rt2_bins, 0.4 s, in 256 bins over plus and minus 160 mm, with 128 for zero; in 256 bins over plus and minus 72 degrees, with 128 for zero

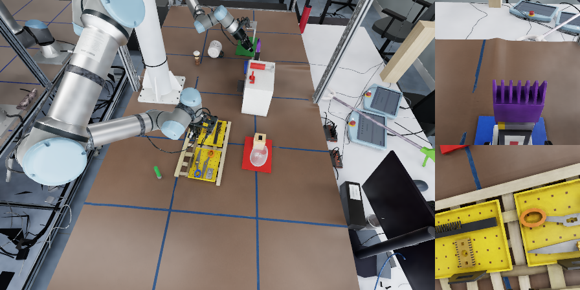R 283 -462 142, -1 20 -98, -30 -94 -19, 19. L 557 286 157, 71 -1 -70, 1 -100 2, 59. Camera 422 -1125 1014, -3 57 -82, 100 8 1

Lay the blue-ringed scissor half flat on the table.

0 126 101 119 120 127 136 198 128 127 128 128 128 128 84
